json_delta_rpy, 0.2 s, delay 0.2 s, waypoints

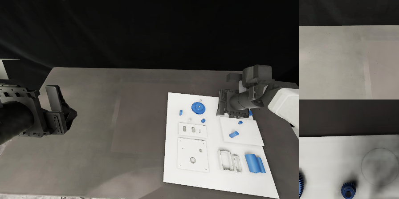R 439 -310 36, 37 -6 -93, -14 -99 1, 53. L 344 243 236, 78 -3 -62, -3 -100 1, 74. Camera 212 8 533, 52 1 -85, 1 -100 0

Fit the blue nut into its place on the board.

{"right": {"position": {"x": -3.0, "y": -2.5, "z": 20.3}, "rotation": {"roll": 0.0, "pitch": -2.4, "yaw": -0.2}}, "left": {"position": {"x": -0.1, "y": 0.0, "z": -0.3}, "rotation": {"roll": 0.0, "pitch": 0.1, "yaw": 0.0}}}
